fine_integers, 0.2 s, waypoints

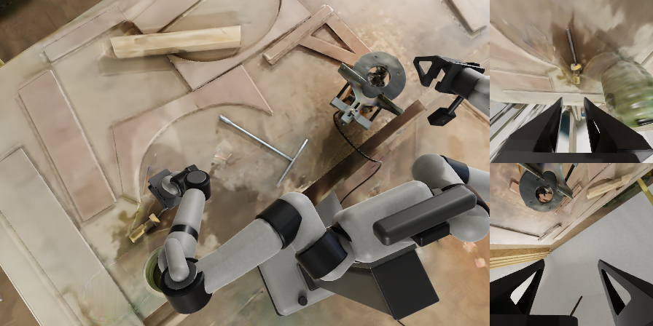R 278 -254 533, 78 4 -62, 29 86 42, 89. L 295 457 178, -7 42 -90, -97 -25 -4, 35. Camera 69 322 1410, 18 -10 -98, -40 -92 2
27780,-25380,53257,5772,21880,3322,8907,29501,45739,17793,-22246,17073,4592,3479

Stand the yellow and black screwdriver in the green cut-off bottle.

27780,-25380,53257,5772,21880,3322,8896,30847,44335,12062,-24169,15795,4740,3600
